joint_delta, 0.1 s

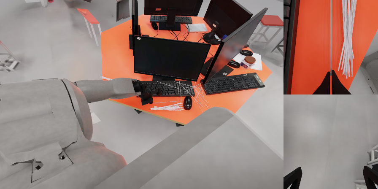R joints 6 -8 -1 97 0 -41 0, 594 -289 151, 78 -8 -63, 0 -99 13, 89. L joints -25 50 -4 -94 25 34 22, 393 453 52, 40 -20 -89, -44 -90 0, 3. Torso joints -158. Base. Head 58 58. Camera 80 82 875, 30 47 -83, 84 -54 0

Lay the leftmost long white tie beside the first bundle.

R500500500500500500500499 L503500497503498496500497 B500500500
